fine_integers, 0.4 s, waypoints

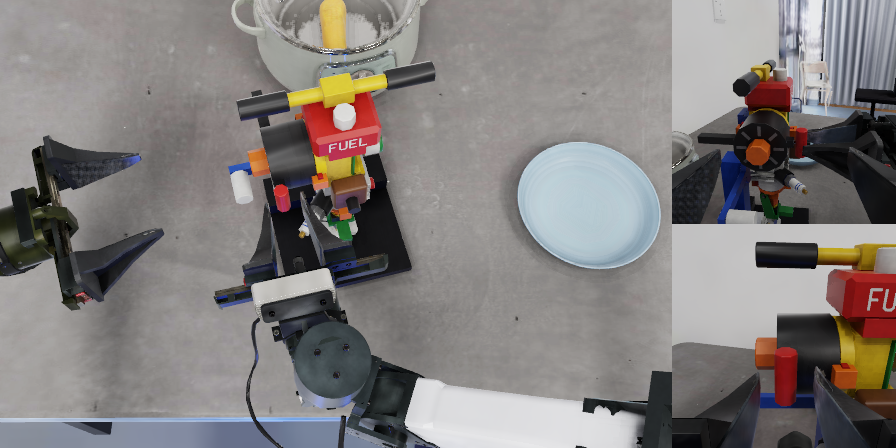R 294 50 263, 98 21 0, 21 -98 0, 32. L 285 182 317, 33 -94 2, -95 -33 1, 80. Camera 2 6 878, 41 -1 -91, -2 -100 0
29410,5024,26302,-21041,-2243,-21097,3181,28500,18170,31654,14358,-10110,14545,7997

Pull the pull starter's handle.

30008,5140,26175,-21066,-2403,-21129,2789,28505,18171,31651,14358,-10110,14546,8015
